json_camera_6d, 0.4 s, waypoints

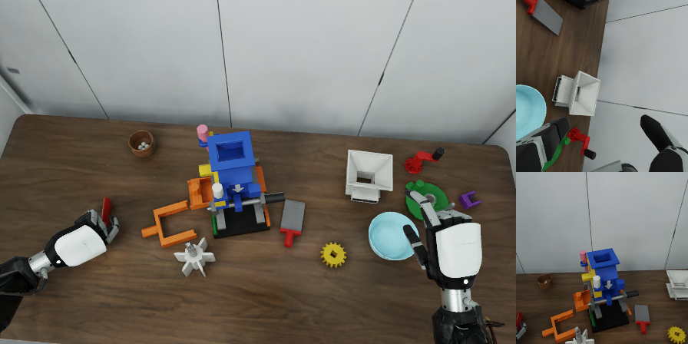R 283 80 801, -32 -45 83, -11 -86 -51, 71, tips -13 111 183, -9 201 178, -16 123 108, -30 128 112, -51 130 118. L -382 116 1027, -5 -44 90, 100 -6 2, 32, tips 48 134 168, 44 185 164, 39 129 100, 54 131 101, 76 130 103. Camera 1005, 0 -44 -90
{"right": {"position": [0.283, 0.080, 0.801], "rotation": [-0.942, 0.252, -0.222, -0.109, -0.855, -0.506], "gripper": 0.071, "thumb": [-0.013, 0.111, 0.183], "index": [-0.009, 0.201, 0.178], "middle": [-0.016, 0.123, 0.108], "ring": [-0.030, 0.128, 0.112], "little": [-0.051, 0.130, 0.118]}, "left": {"position": [-0.382, 0.116, 1.027], "rotation": [-0.047, -0.897, -0.440, 0.998, -0.064, 0.024], "gripper": 0.032, "thumb": [0.048, 0.134, 0.168], "index": [0.044, 0.185, 0.164], "middle": [0.039, 0.129, 0.100], "ring": [0.054, 0.131, 0.101], "little": [0.076, 0.130, 0.103]}}

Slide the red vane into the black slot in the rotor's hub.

{"right": {"position": [0.283, 0.080, 0.801], "rotation": [-0.942, 0.251, -0.223, -0.109, -0.855, -0.507], "gripper": 0.076, "thumb": [-0.013, 0.111, 0.183], "index": [-0.009, 0.201, 0.178], "middle": [-0.016, 0.123, 0.108], "ring": [-0.030, 0.128, 0.112], "little": [-0.051, 0.130, 0.118]}, "left": {"position": [-0.382, 0.107, 1.042], "rotation": [-0.053, -0.894, -0.444, 0.997, -0.072, 0.026], "gripper": 0.029, "thumb": [0.048, 0.134, 0.169], "index": [0.045, 0.186, 0.164], "middle": [0.039, 0.129, 0.100], "ring": [0.054, 0.131, 0.101], "little": [0.076, 0.130, 0.103]}}
